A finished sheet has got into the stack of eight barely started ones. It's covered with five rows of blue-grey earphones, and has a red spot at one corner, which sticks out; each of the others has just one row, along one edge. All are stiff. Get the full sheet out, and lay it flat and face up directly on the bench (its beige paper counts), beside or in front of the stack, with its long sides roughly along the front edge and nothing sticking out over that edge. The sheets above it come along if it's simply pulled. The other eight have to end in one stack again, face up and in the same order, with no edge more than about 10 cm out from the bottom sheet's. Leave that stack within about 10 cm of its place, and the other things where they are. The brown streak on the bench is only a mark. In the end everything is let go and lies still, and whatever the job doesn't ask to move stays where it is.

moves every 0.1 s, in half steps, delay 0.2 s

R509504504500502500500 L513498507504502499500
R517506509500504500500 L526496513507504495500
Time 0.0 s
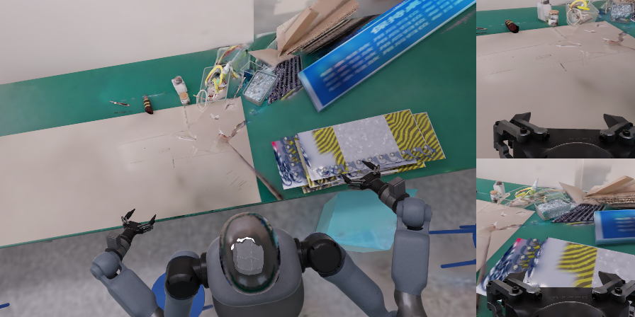C570 R597787344460557571587501549103e611758203 L377828309523559577597496475104e424799189

R539514520500510500489e514466503 L562490528514508489493e513494488
R555520529502516500489e519458506 L588484542523512484493e519494485
R573534533500520500481 L612486544525514478488
R580534538500520500487 L623480551527514475492
R583530543500522500481e525486527 L630474554529514469488e535514509
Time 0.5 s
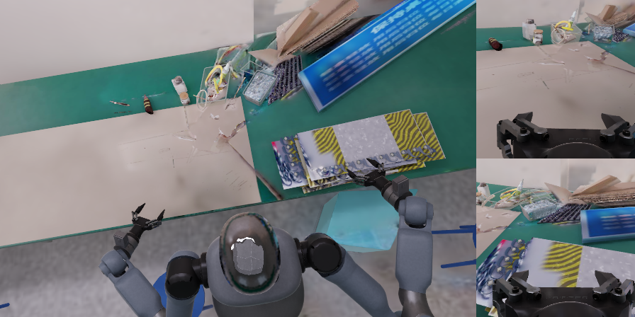C570 R606790349466557575591500541092e613754204 L391826316533546583594491468097e427800188

R583530543502522500487e527480528 L631472550527514467491e524508505
R584536539500522500481 L630480544520514463486
R586536539500522502487 L630478544516514458490
R583532543502522500481 L630474544511514453484e509514516
R586532541502524500487e525490538 L631476540506516450488e495508513
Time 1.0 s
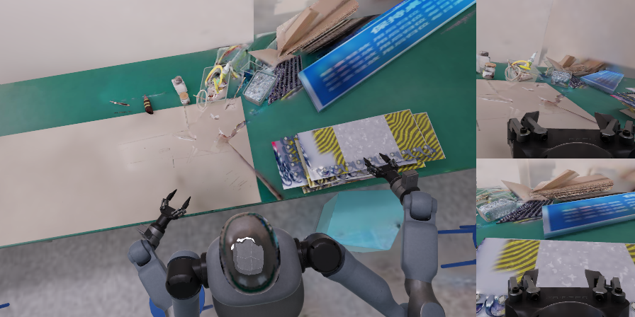C570 R627798360482556581597500522065e619752211 L424819329552514584584473453079e437805191

R584532541502522500481e527484540 L632488532493520452482
R584536539498522500487 L630490534484520448487
R586534539500522500481 L624490531475518452482e502514521
R586530541502522500487 L619496526466520457487e489508514
R588534540502524500481 L622502514460524468488
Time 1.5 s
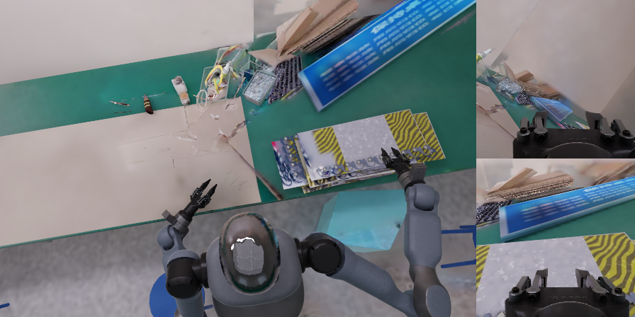C570 R648806371498555584600500502038e625753221 L458814339564490576555437445055e440809198

R586532541500522500487 L620504513456522473493
R578530538500520500484e522494555 L618502511455522479500e397500525
R577526535502520500490 L619510505452524486500e351498544
R562524526500516500492 L613516498453524493500
R551518520500512500500 L607512495458522496500
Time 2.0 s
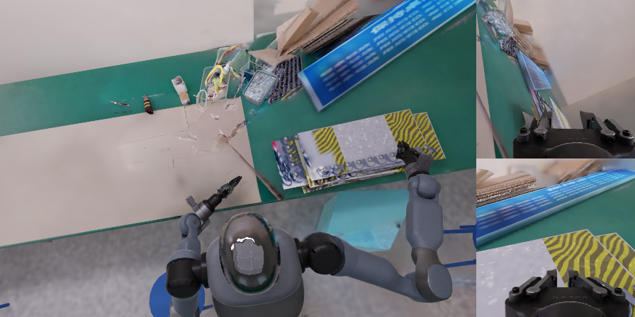C570 R668814381514553583599500483012e630754234 L488817344575500566525407472040e431811204

R534510515500508500493 L584508496467518500500e455514571
R523508507500506500500 L566504497473514501500e471512566
R511502504 L541504498483510503500
R506502501 L527500497492506500500
L513500498e478496520
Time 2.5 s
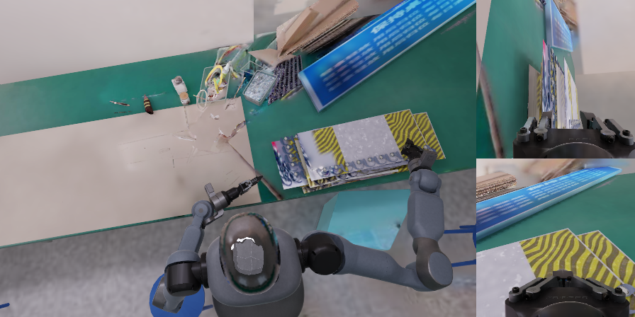C570 R678817385521553582597500475000e632753241 L510820343585518550520402501040e415814219

L506500499e475494515
hold
hold
hold
hold
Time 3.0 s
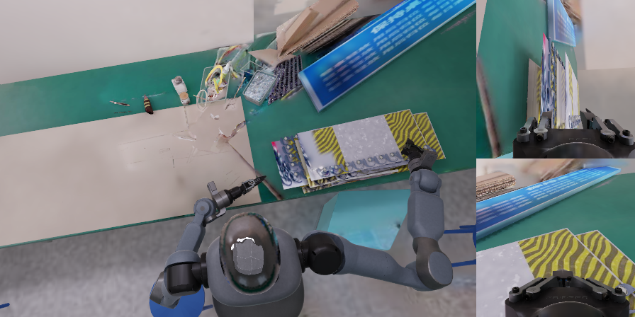C570 R678818385521553582597500475000e632753242 L513820342586519548520402503040e412814224

R500500502 L509512508501500496500
R498502502 L517522516502502492500
R498508500 L531544529500504488500e488506549
R496512499 L539556538501504484500e489508567
R496514499 L541568541501504486500
R496514499 L545562539499504485500
R496514499 L548548538498502487500e515510568
